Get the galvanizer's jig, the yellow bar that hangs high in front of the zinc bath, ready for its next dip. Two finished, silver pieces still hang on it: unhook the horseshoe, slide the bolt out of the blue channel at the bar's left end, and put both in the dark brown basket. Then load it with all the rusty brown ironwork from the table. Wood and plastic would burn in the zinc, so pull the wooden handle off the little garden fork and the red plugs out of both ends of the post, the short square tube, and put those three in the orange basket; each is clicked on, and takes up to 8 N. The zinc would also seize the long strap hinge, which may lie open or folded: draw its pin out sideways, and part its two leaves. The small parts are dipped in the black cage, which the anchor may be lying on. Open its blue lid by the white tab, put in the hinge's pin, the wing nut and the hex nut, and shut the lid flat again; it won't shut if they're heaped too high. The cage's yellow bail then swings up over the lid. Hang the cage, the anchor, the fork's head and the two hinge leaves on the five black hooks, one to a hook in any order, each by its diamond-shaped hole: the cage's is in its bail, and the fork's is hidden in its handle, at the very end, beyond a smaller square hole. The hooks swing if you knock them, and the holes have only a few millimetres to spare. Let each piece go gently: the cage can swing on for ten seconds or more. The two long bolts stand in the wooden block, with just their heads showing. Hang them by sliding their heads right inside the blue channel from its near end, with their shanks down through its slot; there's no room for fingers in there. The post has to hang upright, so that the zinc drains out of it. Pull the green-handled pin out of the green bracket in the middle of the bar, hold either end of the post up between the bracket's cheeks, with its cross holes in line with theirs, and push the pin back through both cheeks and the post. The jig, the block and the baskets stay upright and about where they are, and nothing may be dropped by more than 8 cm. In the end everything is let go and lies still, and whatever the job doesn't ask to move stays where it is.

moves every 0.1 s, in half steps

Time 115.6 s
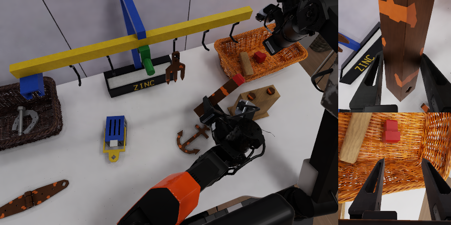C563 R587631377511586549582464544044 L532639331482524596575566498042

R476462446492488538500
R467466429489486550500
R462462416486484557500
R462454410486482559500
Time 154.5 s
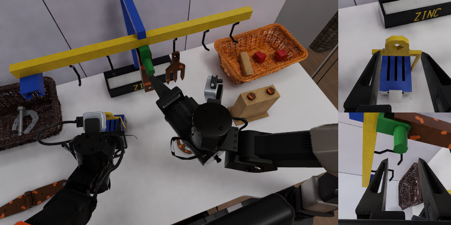C563 R492596317444506582525596510035 L461634312494543590600499507056

L499506497498500499532
L499504497500500500517
L498504499500500500505
L499506497
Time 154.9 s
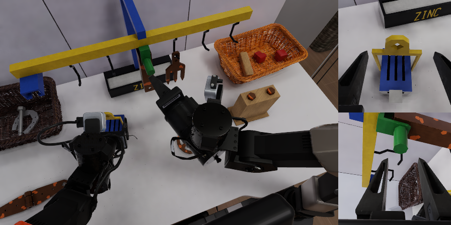C563 R492596317444506582525596510035 L461635311494543590600499507080

L498504499
hold
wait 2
L500504506
L498506510
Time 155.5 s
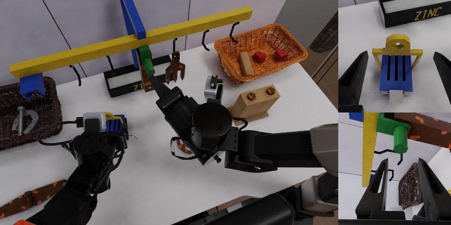C563 R492596317444506582525596510035 L461635312494543590600499507080

L499508513
L499506514
L501506515
L498504516
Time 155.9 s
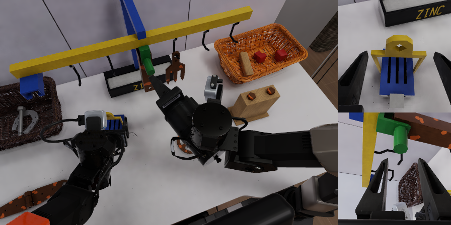C563 R492596317444506582525596510035 L460637314494544590600499507080

L500502511500500500460
L500500506500498500460
L501496503500500500460
L504496501500500500460
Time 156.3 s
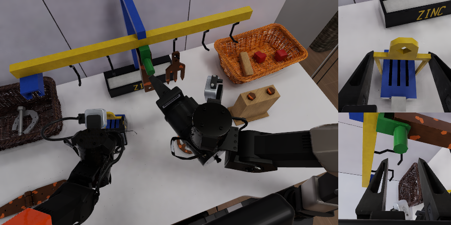C563 R492596317444506582525596510035 L460638315494544590600499507065

L503496503500500500460
L504496501502500501460
L501496503
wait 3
R517520496484502492500
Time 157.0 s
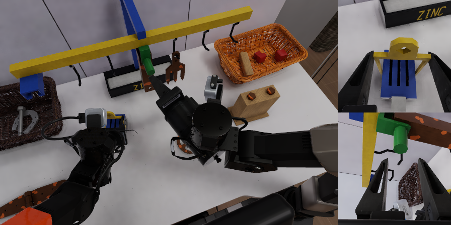C563 R493597317444508582525596507035 L460638315494544590600499507065

R533540492469504481500
R553552486457504473500
R565554482450506470500
R568560486446506468500 L503470499
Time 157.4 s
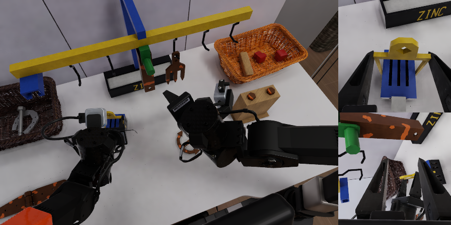C563 R502610313451543576542588477035 L460637315493544589600500508065

R566566489444508467500 L505438498498498499490
R563572497443510465496 L524402492499486497490
R554576499445508466500 L542370491504476495490
R549586502444510463500 L562352490507476494490
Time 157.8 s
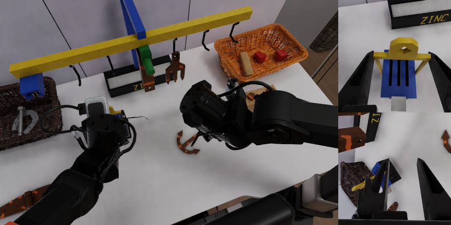C563 R514623310467578553557561445032 L463625313480550584598502522065

R548590504444510463500 L567358487503476493490
R545590505444510463500 L557384492500480494490
R547592505444512463500 L549410500500482496490
R541586505450510468500 L530454516498490499490
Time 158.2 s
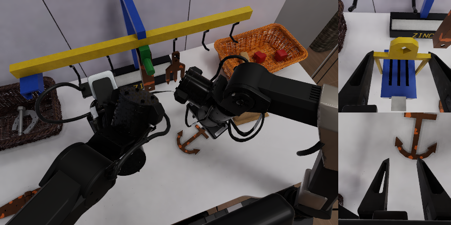C563 R523638310488597521562523425032 L471604311469551581593498536065

R535580505455508472500 L518490531
R519570507470504482500 L501512535
R506566511483502489500 L493510536
R501560509489502496500 L488500525
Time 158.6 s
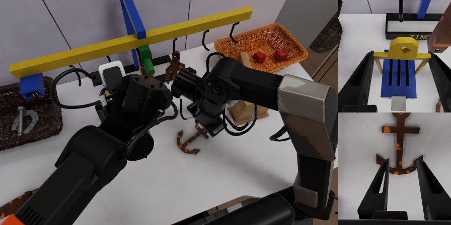C563 R526649310498600504562504422032 L473606316469553579593501536065

R501554509491502496500 L493492512
R502534507 L497488503
R501516503 L497486501
R501506503 L497486501
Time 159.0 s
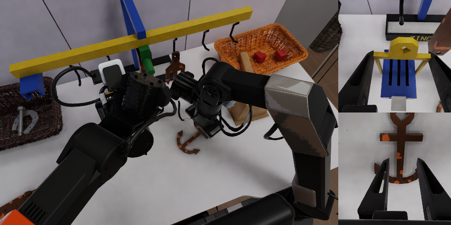C563 R526655311500600500562500422032 L472607317469552579593500536065

R501504503 L497486501
R501504503 L496488500
R501504503 L496492500
L498494499
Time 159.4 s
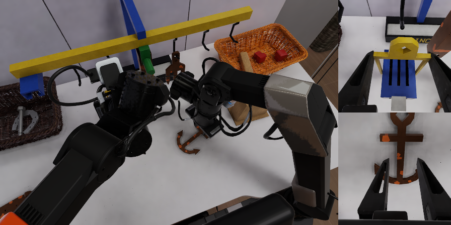C563 R526655311500600500562500421032 L472605318469552580593499536065

hold
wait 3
L496502511503500499490
L491502522
L491504518
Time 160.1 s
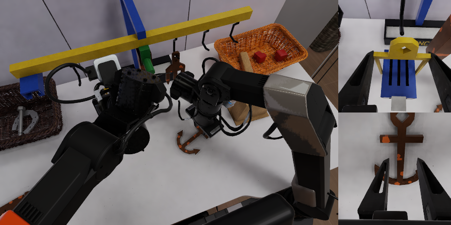C563 R526656311500600500562500421032 L471605319470551581593498536065

L495506509
L498508512
L496508520
L493512523
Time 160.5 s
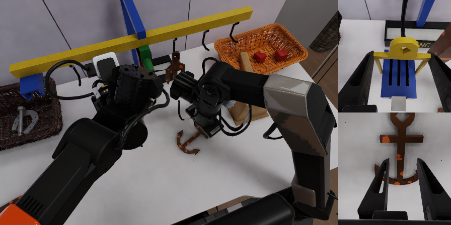C563 R526656311500600500562500421032 L470606322470551581593498536065

L492512525
L493514523
L493514523
L496510516
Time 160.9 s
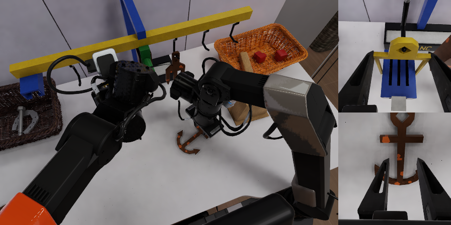C563 R526656311500600500562500421032 L469607325470551581593498536065

L496508516
L496506516
L494508515
L493506517
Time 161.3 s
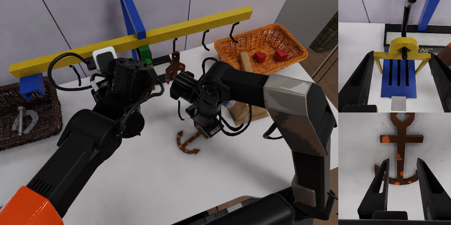C563 R526656311500600500562500421032 L468608327470551581593498536065

L495504518
L495504518
L496506511
L498508506
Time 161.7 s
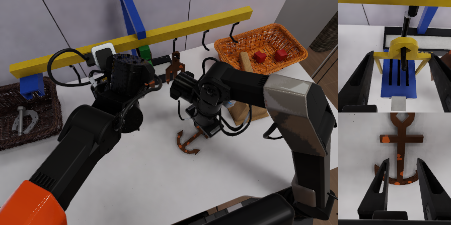C563 R526656311500600500562500421032 L468608329470550581593498536065

L499506502
hold
hold
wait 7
L500502500
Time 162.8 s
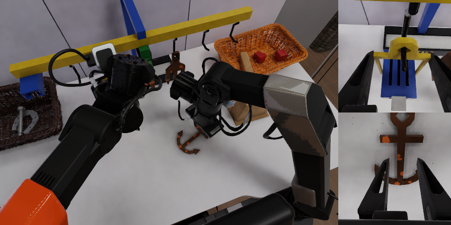C563 R526656311500600500562500421032 L468609330470551581593498536065

L500504500
hold
L500500500501500498507
hold
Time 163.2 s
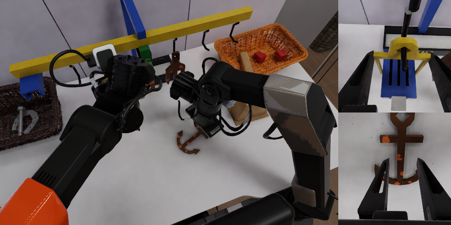C563 R526656311500600500562500421032 L468610330470551581593498536065

L500500500500500500514
hold
L501502498500500500506
L501510498
